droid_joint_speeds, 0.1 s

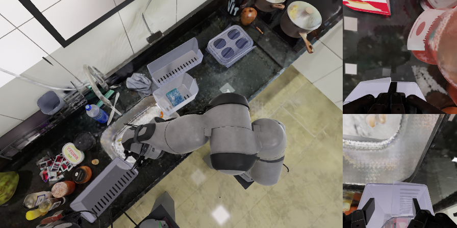R joints 35 27 13 -128 102 150 29, 341 174 45, -8 72 -69, -99 -14 -3, 65. L joints 30 2 4 -161 -28 162 -38, 308 517 50, 10 -10 -99, 99 13 9, 0. Camera 213 -3 1122, 18 -15 -97, -64 -77 0

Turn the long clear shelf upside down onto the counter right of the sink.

[-0.03, -0.28, 0.01, -0.15, -0.12, -0.03, 0.19, 0.25, 0.03, -0.45, 0.07, -0.04, 0.39, -0.39, -0.28, 1.00]
